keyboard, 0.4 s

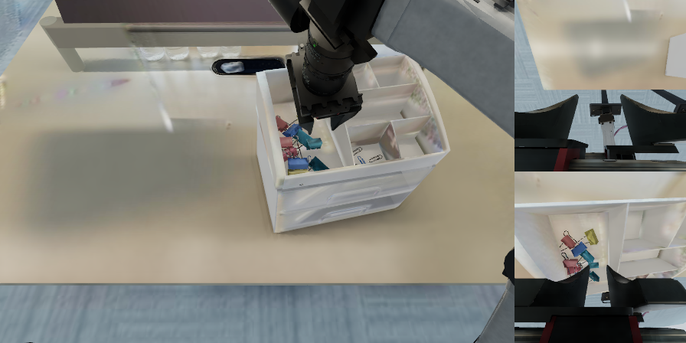R 102 347 302, 9 91 39, 98 -15 12, 34. L -358 238 214, 1 88 47, 100 -1 0, 87. Camera 550, 0 85 52, 100 0 0

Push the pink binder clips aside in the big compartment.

R> a21 f3 s27 i1 q4 j8 x11
